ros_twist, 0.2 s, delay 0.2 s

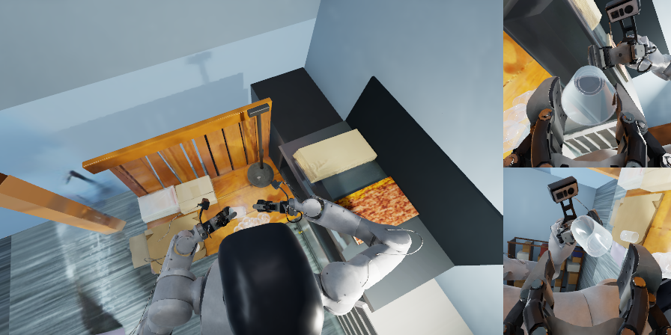R 325 -10 365, 11 98 -15, 30 -18 -94, 75. L 307 93 345, 50 -86 -2, -47 -30 83, 53. Camera 57 11 1359, 42 -1 -91, -4 -100 -1

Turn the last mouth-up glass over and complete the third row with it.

right_twist: {linear: {x: 0.014, y: -0.015, z: 0.047}, angular: {x: 0.43, y: 0.07, z: -0.21}}
right_gripper: {position: 0.075}
left_twist: {linear: {x: 0.029, y: -0.058, z: 0.083}, angular: {x: -0.43, y: -0.04, z: 0.05}}
left_gripper: {position: 0.013}
